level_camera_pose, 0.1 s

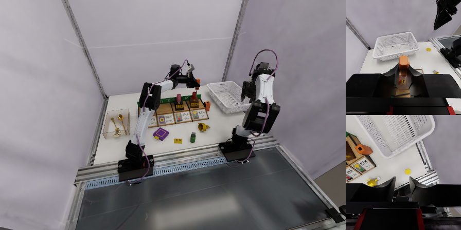R 462 528 714, 16 82 54, 96 0 -28, 44. L 182 519 893, 100 4 4, 4 4 -100, 20. Camera 756, 0 68 74, 100 0 0
R616632429516582554596500472044 L545630473600504504504504400020

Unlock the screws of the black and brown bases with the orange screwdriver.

L544632474600506501501501400000
